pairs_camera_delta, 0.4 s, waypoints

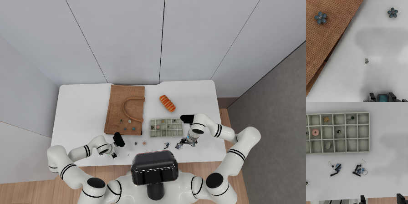R 207 246 1106, 0 45 90, 100 -3 1, 59. L -263 337 1251, 0 35 94, 50 81 -30, 28. Camera 1303, 0 -35 -94

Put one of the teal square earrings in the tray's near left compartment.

R: rotation rx=+0.1 ry=+0.0 rz=+0.0 | L: position x=+3 y=-4 z=-12 rotation rx=-0.2 ry=+0.0 rz=+0.3 grip=-28
